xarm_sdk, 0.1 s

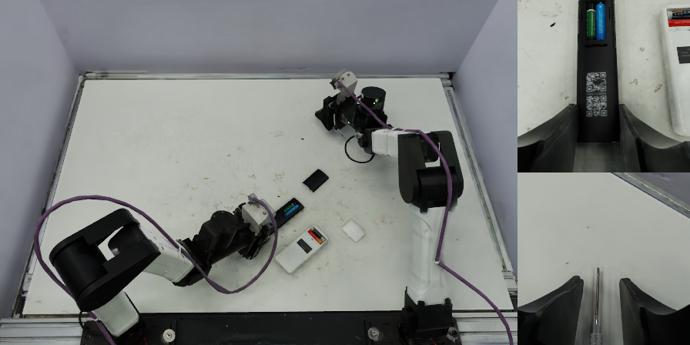R 601 -168 36, 76 57 -32, 60 -80 1, 34. L 238 18 19, 56 -69 -45, -78 -63 -1, 40. Camera -153 26 947, 51 0 -86, -1 -100 0
right.set_servo_cartesian([600.6, -167.7, 36.2, 177.5, -71.4, 39.3])
right.set_gripper_position(320)
left.set_servo_cartesian([237.9, 17.9, 19.0, -179.3, -63.4, -51.6])
left.set_gripper_position(378)

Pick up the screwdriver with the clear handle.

right.set_servo_cartesian([596.8, -166.1, 23.2, 180.3, -70.2, 37.6])
right.set_gripper_position(316)
left.set_servo_cartesian([225.7, 32.9, -3.9, -179.3, -57.8, -51.4])
left.set_gripper_position(186)
